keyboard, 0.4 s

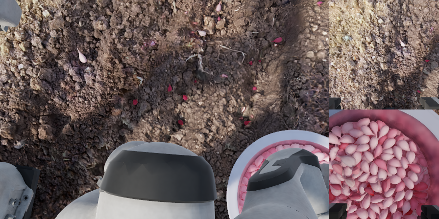R 325 889 8, 1 100 0, -22 1 -97, 77. L -382 742 389, 0 100 -2, 99 0 -14, 78. Camera 1161, 0 96 26, 100 0 0

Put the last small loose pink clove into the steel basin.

-
